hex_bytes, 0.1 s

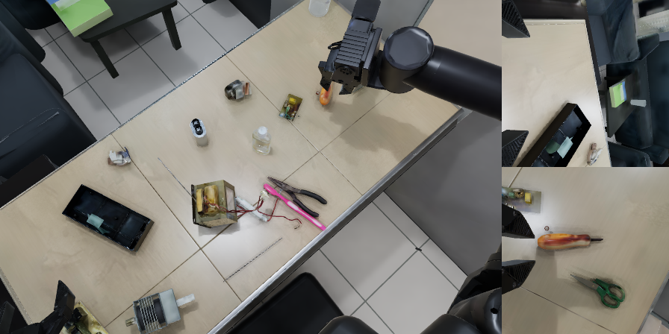R 211 781 480, 10 97 24, 93 -1 -36, 27. L -442 790 4, -30 60 74, 93 0 37, 103. Camera 904, 0 95 33, 100 0 0

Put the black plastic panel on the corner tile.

72D75478A84982D705BF2800800800800800800000
